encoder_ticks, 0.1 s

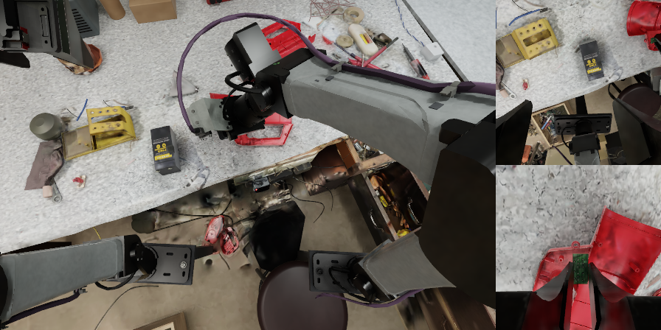R joints 37 104 70 -31 -26 -76, 306 48 56, 4 57 -82, 88 37 30, 15. L joints 11 85 109 -87 5 9, 274 273 299, 47 0 -88, 0 -100 1, 87. Camera 52 0 543, 31 3 -95, 4 -100 -2
2464,3234,2840,1691,1755,1187,15,2173,3017,3291,1060,2110,2156,87

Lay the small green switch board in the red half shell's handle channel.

2459,3251,2847,1689,1752,1188,0,2173,3017,3291,1060,2110,2156,87
